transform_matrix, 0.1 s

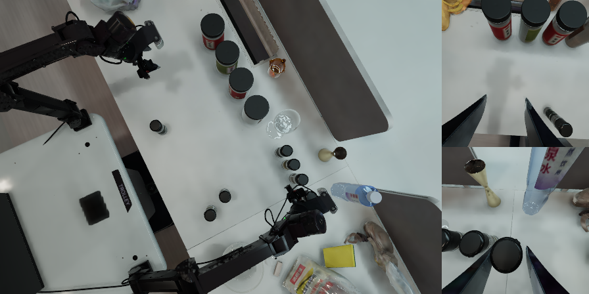R 642 -297 115, 67 8 -73, 12 -99 0, 40. L 365 325 195, 49 1 -87, 3 -100 0, 60. Camera 417 -87 948, 4 8 -100, 91 -42 0
right matrix: 0.729 0.118 0.675 0.642 0.087 -0.993 0.080 -0.297 0.680 0.000 -0.734 0.115; gripper: 0.040
left matrix: 0.873 0.031 0.488 0.365 0.028 -1.000 0.013 0.325 0.488 0.003 -0.873 0.195; gripper: 0.060

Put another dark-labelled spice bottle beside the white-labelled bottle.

right matrix: 0.723 0.120 0.680 0.651 0.082 -0.993 0.087 -0.293 0.686 -0.007 -0.728 0.101; gripper: 0.000
left matrix: 0.873 0.029 0.487 0.365 0.027 -1.000 0.011 0.324 0.487 0.003 -0.873 0.195
